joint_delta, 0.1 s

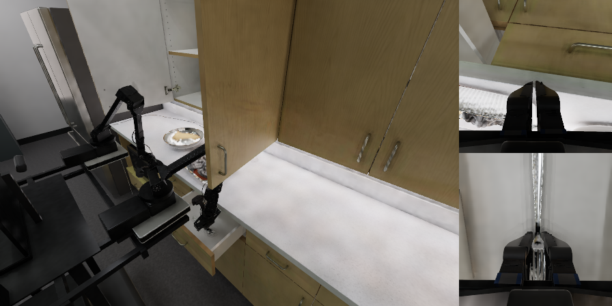R joints -19 69 38 -57 -23 -56, 206 -299 -133, 4 32 -95, 100 1 4, 14. L joints -56 42 54 -36 -41 157, 237 81 14, 53 -16 -84, 1 98 -18, 3. Camera -228 -897 780, 61 59 -52, 70 -72 0

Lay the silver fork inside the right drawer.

R502517510513500490486 L500500500500500500501
